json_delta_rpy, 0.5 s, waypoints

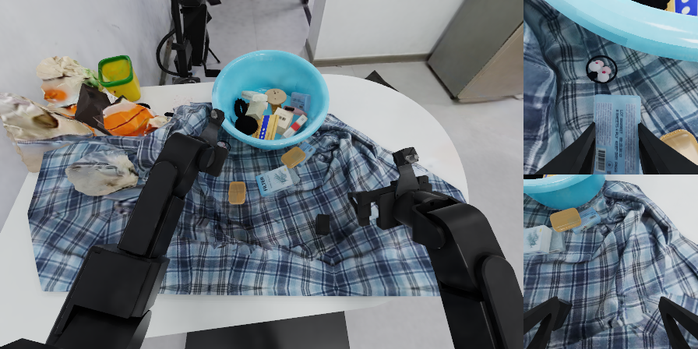R 433 -214 125, 68 19 -71, 27 -96 0, 99. L 556 144 67, 50 -10 -86, -37 -92 -11, 38. Base. Camera 219 24 568, 50 0 -87, 0 -100 0

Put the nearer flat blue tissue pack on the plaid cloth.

{"right": {"position": {"x": 0.2, "y": 0.1, "z": 0.1}, "rotation": {"roll": 0.3, "pitch": 0.3, "yaw": 0.0}}, "left": {"position": {"x": -1.4, "y": 6.7, "z": -0.4}, "grip": 0.34}, "base": {"forward": -0.3, "left": 0.0, "turn_left": 0.0}}
